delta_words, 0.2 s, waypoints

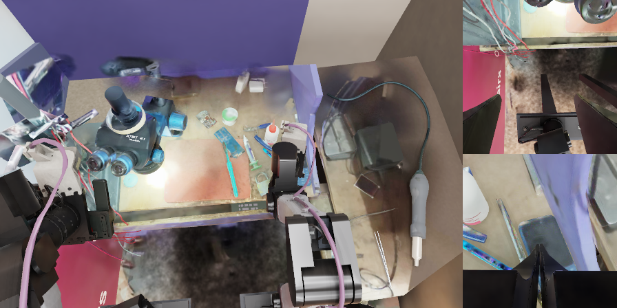R 169 839 369, 33 48 81, 94 -17 -28, 0. L -275 589 139, -4 79 61, 100 0 6, 79. Camera 884, -1 91 41, 100 1 0

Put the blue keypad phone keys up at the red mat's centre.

R left 1 up 10 away 13 tipaway 2 L right 0 open 1
